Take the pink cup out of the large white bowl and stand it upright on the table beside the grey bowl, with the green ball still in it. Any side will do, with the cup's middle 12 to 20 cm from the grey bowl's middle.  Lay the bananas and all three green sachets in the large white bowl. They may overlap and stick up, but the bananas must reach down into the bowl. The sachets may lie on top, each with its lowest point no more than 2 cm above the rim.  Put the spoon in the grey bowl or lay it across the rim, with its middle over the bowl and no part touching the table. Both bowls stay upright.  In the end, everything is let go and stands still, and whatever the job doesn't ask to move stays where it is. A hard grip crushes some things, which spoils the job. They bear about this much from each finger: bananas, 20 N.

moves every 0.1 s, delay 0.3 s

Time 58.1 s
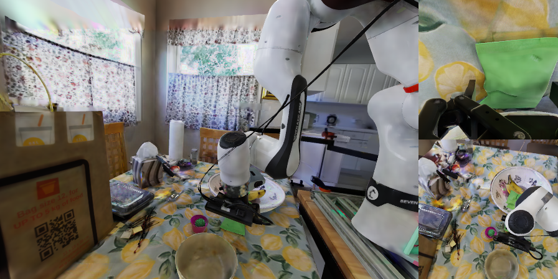C512 R533604383518592535411500546087e561439351

R496508499
R497507499
R498506499
R499503499
hold
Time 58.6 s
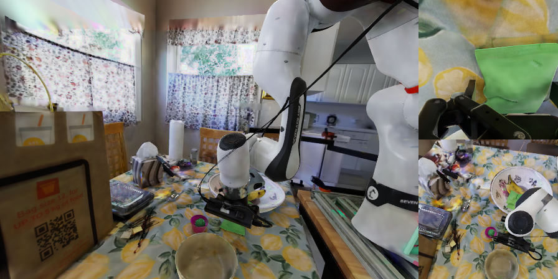C512 R532606383518593533411500546087e560440350

hold
hold
hold
hold
R500499500500501500460
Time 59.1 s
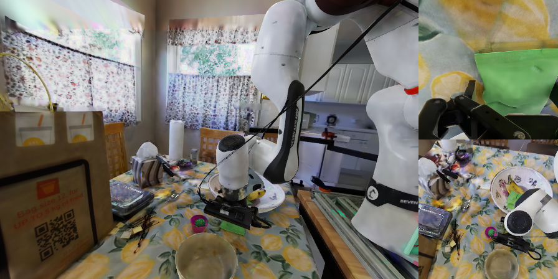C512 R532607382518593533411501545087e559441350

R500499500500501500460
R501499500500500500460
R503500499500500499460
R503500499500500499460
R503500499500500499460
R503500499
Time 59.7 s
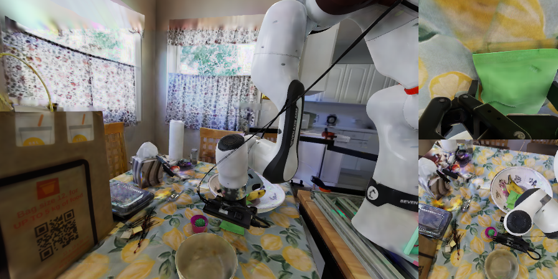C512 R531607382517593533411500546082e559441350

R503500500
R502500500
R502500500
R499495491
R496491483
R492485468
R487480456e513484475
R487461459e527470475
R489444466
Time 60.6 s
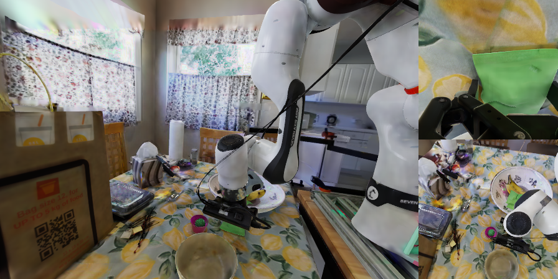C512 R531607379518593532411502546082e560440348

R496432485502500501490
R503426502
R517433529
R529443548500502501490
R539459566
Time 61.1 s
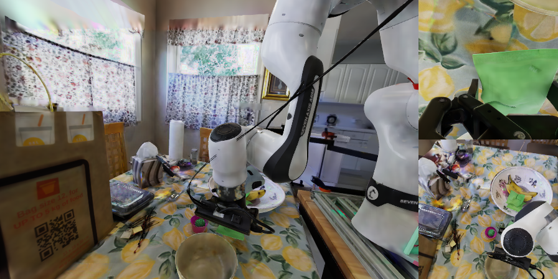C512 R526593367519593533411502546082e569432344

R544471576
R544482580501501502490
R541489578
R538493576500500504490
R537495576500500503490
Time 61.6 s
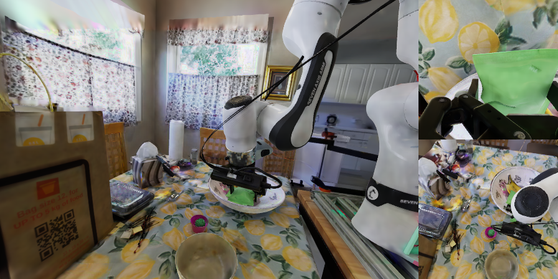C512 R540580390521592533413503548082e584422351

R536497576500500503490
R535500578500499503490
R531507572500499503490
R527513568501498503490
R518527553502498502490
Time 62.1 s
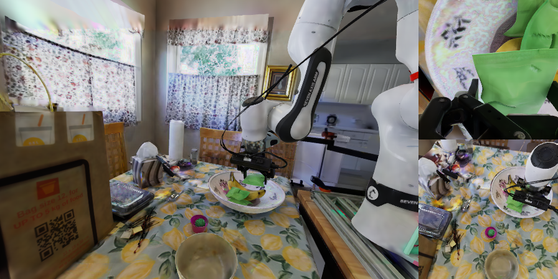C512 R556578415522592531414503551082e588421360

R512538540502498501490
R504541526502498501490
R498540518
R494532514
R493525512503499501490
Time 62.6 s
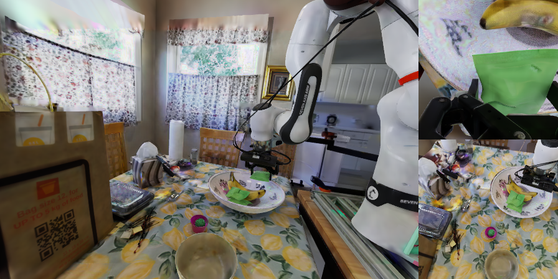C512 R568586434520593530414503551082e583427370

R491515511503499502490
R491507510503500502490
R491502509503500502490
R492499508502500502490
R492499507502500503490
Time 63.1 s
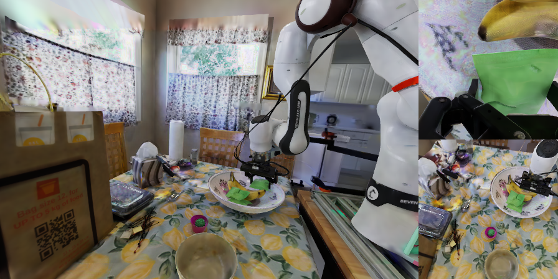C512 R569595436521593530413504550082e573435373

R493499507502500503490e495503497
R494499506502500502490
R497500504
R498501501
hold
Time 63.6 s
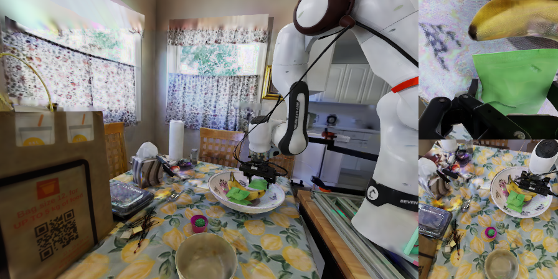C512 R567595437519593531413501550082e572436373

hold
hold
hold
hold
hold
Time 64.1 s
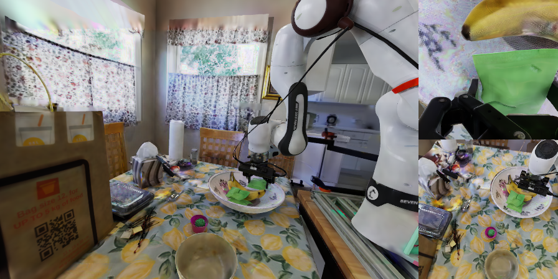C512 R567595438519593532413501550082e571437373

hold
R500499500500500500514
R500499500500500500506
R500499500500500500506
hold
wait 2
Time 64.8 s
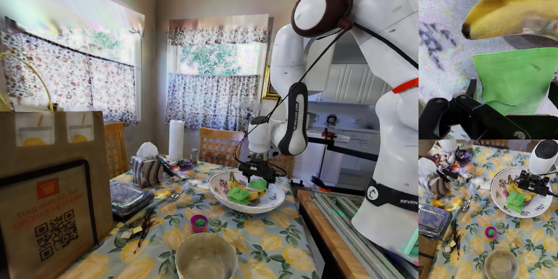C512 R567595438519593532413501550087e571437373

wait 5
R498490496
R496481493
R486470488
R479462484
R459463480497501500500
R442467478494501501500
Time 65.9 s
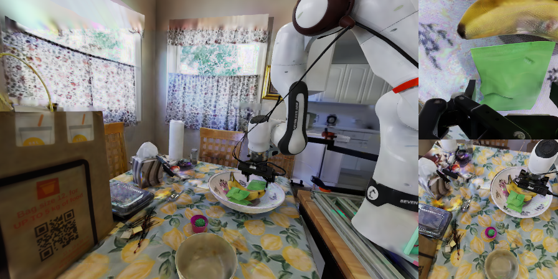C512 R564593438518593533413499550087e573435372

R430477479491500502500
R425486485490500502500
R422494491489500502500
R421501494488500503500
R419507495487500503500
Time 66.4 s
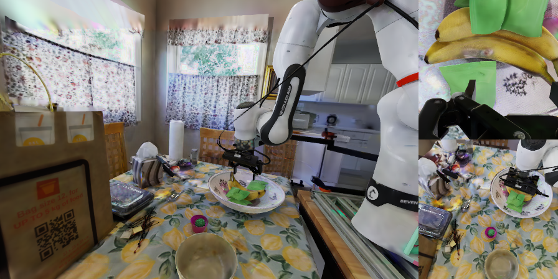C512 R541582431514595529414497551087e579429368

R417512495486500503500
R415516495485500503500
R413518494485500504500
R414521494486500504500
R415523494486500503500e462554522
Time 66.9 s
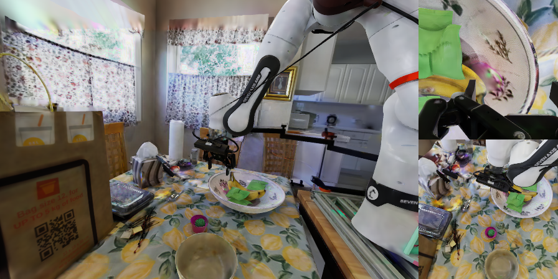C512 R513579429507598518414496551087e576433372

R429528494488500502500e464554519
R442533494490500501500
R463536494492499500500
R479537494493499499500
R490528495494499499500
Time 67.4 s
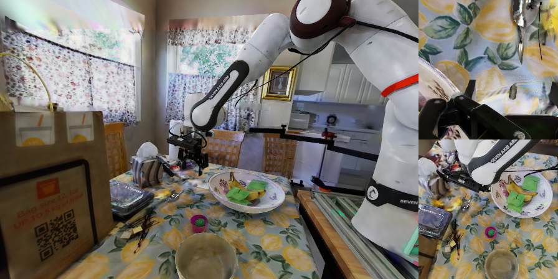C512 R481583428500600506415496552087e565447378

R495518495494499499500
R496510494495499499500
R497505494495500499500
R499505493495500499500
R500505492495500499500
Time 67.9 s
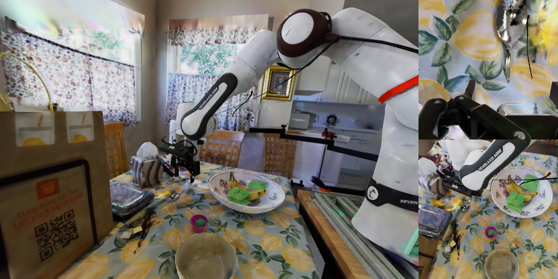C512 R477591428499600504415497552087e560455381

R500506493496499499500
R500505496497499499500
R500503498
hold
hold
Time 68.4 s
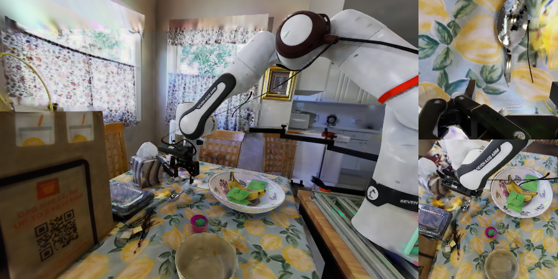C512 R476592426500600501414500552087e560456381

hold
hold
hold
R499509499500502500460
R498517498500504500460
R497517498500504500460
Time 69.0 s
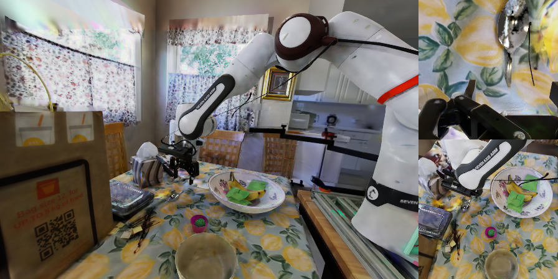C512 R476593426500600500414500551087e560458382

R496520500501504500460
R495519501502504501460
R495518501502503501468
R494516502502503502478
R494514502503503502487
